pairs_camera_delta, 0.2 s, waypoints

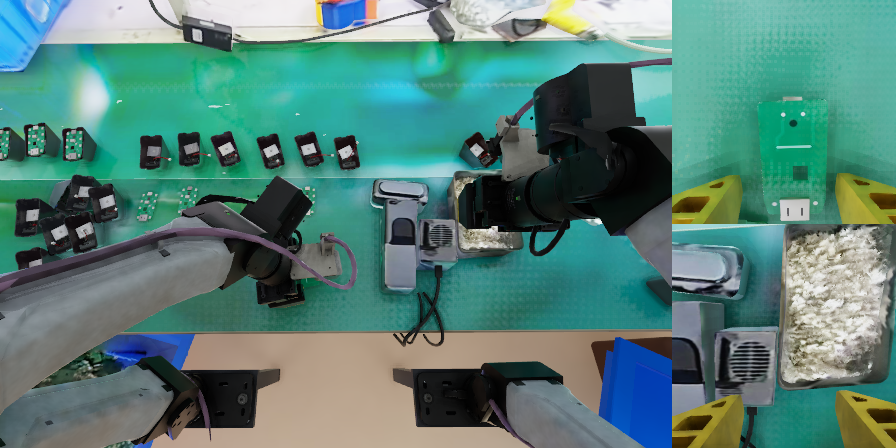R 223 -19 450, 1 7 100, 100 -1 0, 49. L -77 97 555, 20 36 91, 18 90 -39, 48. Camera 561, 0 -40 -92

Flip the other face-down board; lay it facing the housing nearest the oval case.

R: position x=+0 y=+0 z=+0 rotation rx=-0.1 ry=+0.0 rz=+0.0 grip=+1 | L: position x=-2 y=+6 z=+3 rotation rx=-1.1 ry=-0.3 rz=+0.1 grip=-12
